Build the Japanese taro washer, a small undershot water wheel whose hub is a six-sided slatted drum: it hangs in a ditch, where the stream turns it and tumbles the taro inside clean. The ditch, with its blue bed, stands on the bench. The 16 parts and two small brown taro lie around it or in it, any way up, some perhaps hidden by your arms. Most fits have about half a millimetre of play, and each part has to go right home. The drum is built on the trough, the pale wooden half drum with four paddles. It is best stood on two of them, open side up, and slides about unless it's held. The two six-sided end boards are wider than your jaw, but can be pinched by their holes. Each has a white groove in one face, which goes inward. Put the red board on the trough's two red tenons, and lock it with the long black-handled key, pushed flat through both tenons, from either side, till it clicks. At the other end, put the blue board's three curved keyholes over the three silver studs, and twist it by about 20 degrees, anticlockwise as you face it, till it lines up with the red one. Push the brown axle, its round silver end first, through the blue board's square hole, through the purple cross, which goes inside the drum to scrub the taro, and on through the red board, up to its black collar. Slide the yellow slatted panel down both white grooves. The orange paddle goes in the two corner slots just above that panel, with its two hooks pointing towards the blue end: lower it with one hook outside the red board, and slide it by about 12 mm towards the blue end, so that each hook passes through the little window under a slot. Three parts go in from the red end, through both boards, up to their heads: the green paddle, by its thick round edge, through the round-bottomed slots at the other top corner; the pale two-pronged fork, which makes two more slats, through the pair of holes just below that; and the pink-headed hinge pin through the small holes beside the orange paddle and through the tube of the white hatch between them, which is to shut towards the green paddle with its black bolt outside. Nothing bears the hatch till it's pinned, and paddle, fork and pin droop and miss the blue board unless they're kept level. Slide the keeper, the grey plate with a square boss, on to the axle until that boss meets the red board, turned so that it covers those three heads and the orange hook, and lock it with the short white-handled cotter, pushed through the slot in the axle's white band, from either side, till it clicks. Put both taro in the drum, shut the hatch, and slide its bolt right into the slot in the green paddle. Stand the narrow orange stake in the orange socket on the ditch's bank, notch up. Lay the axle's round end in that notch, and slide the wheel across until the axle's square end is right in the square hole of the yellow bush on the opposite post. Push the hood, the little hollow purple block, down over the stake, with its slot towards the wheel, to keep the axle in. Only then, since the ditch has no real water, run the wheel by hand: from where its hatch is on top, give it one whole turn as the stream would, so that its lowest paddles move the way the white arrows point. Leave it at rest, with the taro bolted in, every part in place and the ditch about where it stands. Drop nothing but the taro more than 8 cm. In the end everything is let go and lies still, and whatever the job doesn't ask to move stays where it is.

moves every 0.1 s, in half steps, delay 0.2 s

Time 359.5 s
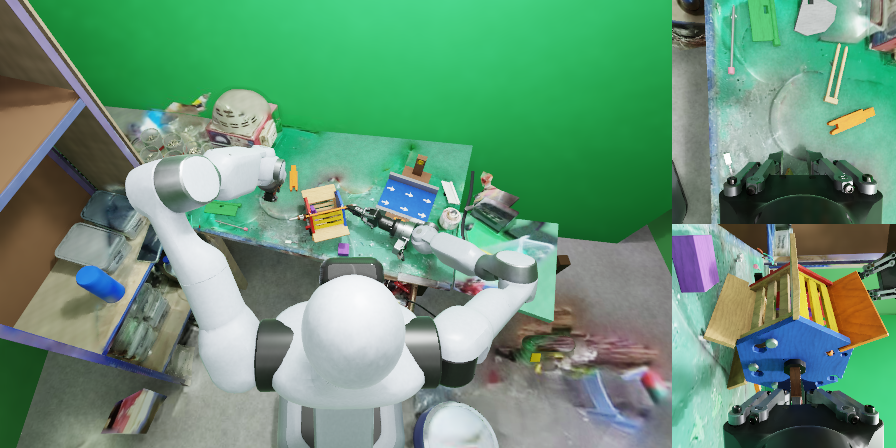C561 R518789425410501544500400501012e627731334 L459767420496595531524470592026e439631338

L455540519493496518500e488544539
L455552523493494518500
L473532516497498512500
L469532514497496514500
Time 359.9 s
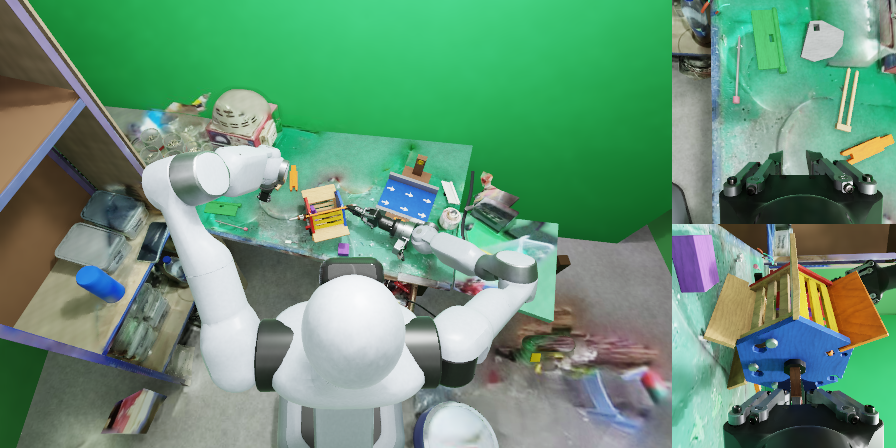C561 R518789425410501544500400501012e627731334 L449776425482595527526478594026e441638346

L453540519497494520500e498550536
L449554521495494522500e497566542
L475536512497494510500
L475534514497494510500
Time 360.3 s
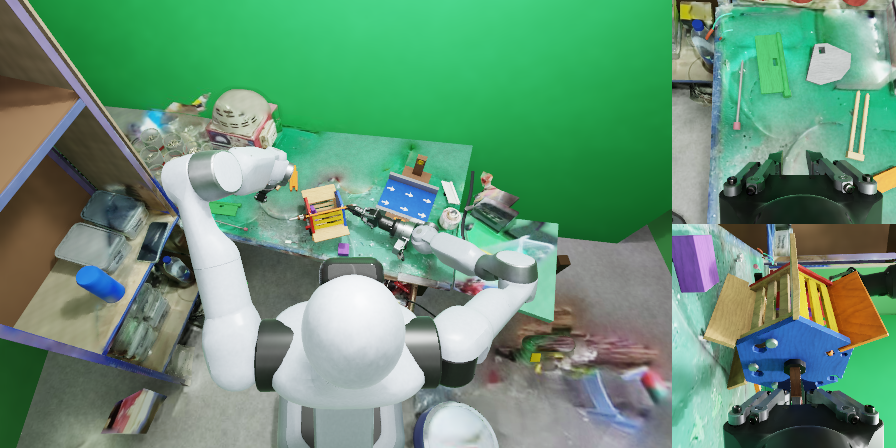C561 R518789425410501544500400501012e627731334 L440784428468592524525484595026e444646353

L461542520497492516500e506558532
L449554519495490520500e506574538
L473536512497492510500
L477530515499494510500
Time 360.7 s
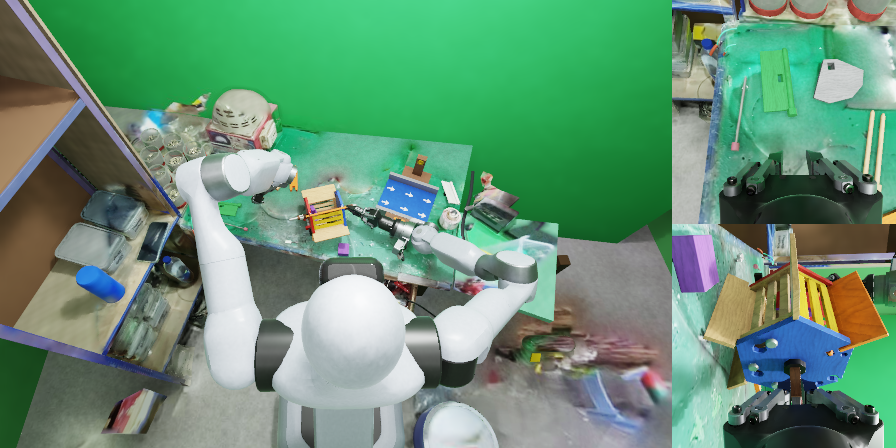C561 R518789425410501544500400501012e627731334 L433792431457588520522489597026e446657359

L469532518499494514500
L467536512497494514500e503556520
L473528510499494510500e493550514
L483524509500494506500
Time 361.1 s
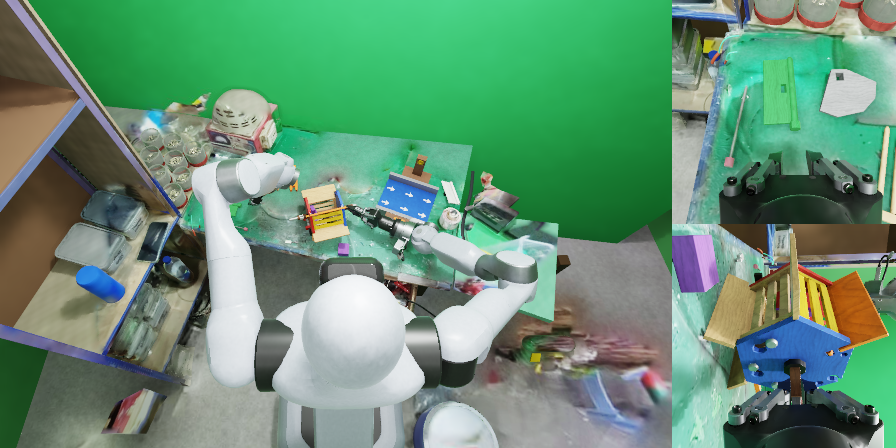C561 R518789425410501544500400501012e627731334 L427798434449584517519492598026e448666363

L488514505
L490510505498498504500
L488510505e492524504
L488512505498498504500e488528505
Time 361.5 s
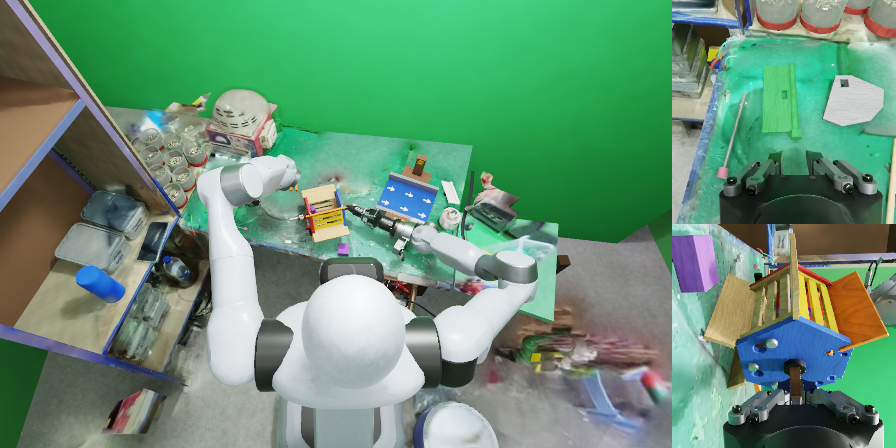C561 R518789425410501544500400501012e627731334 L425801435446583515516493598026e448673365

L490514501498496504500
L490514503
L490512505500498504500
L490506503
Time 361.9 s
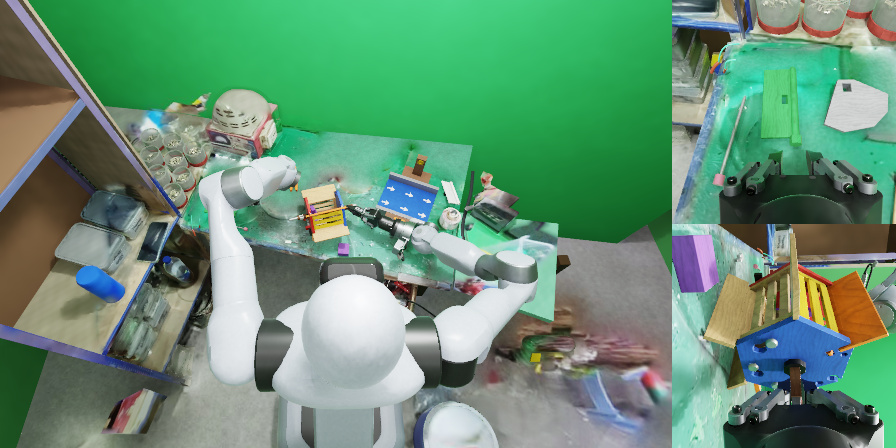C561 R518789425410501544500400501012e627731334 L423803436443581514516494599026e448677366

L496504500e492512501
Le490508499
hold
hold
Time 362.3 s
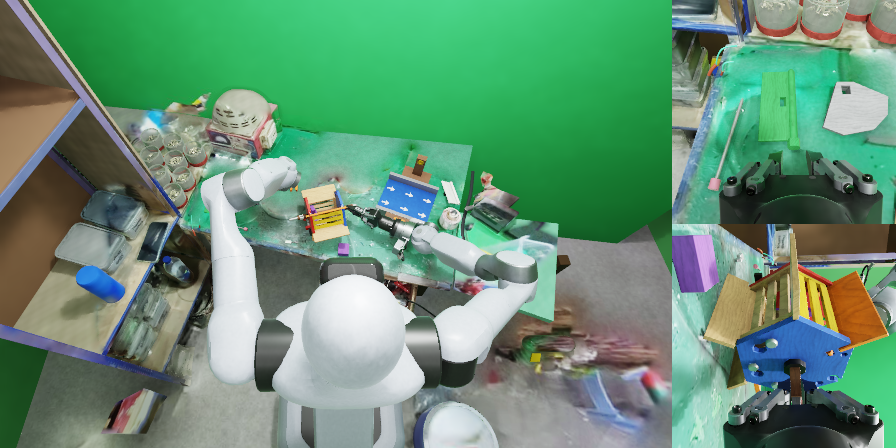C561 R518789425410501544500400501012e627731334 L422804437442580514515494599026e448679366

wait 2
L490512503
L484522507500498502500
L486520505
L488516505
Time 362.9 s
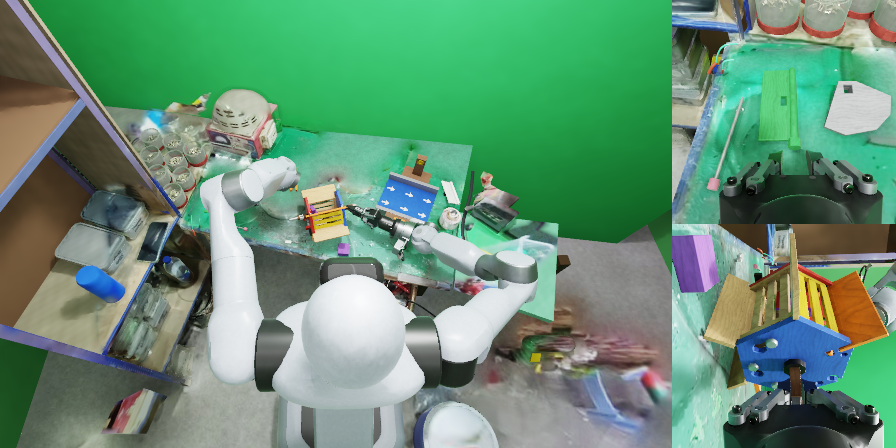C561 R518789425410501544500400501012e627731334 L420806437442580513514494599026e447681367

L490514505
L490514505e488516499
L490512505e486516499
L494512502
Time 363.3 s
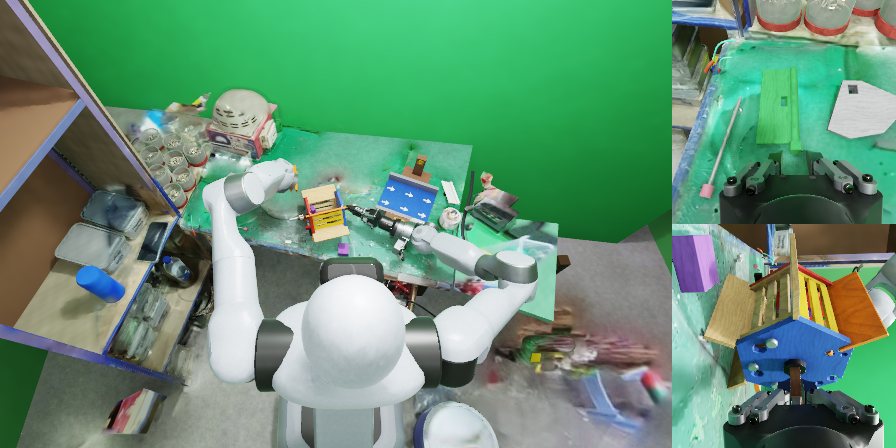C561 R518789425410501544500400501012e627731334 L418809437441580513514494599026e447685367

L494512502
L492512503
L492508503
L496504502502500500480
